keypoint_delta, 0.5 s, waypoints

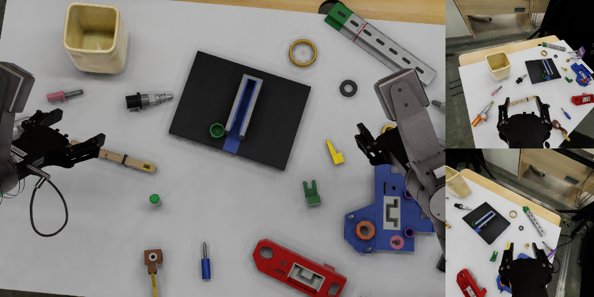R 221 924 227, -16 77 62, 92 -11 38, 50. L -206 944 225, 49 70 52, 84 -21 -51, 70. Camera 1087, 0 98 20, 100 0 0

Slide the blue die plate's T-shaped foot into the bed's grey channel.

R497541447511532434483538452 L474471568519487467531512473
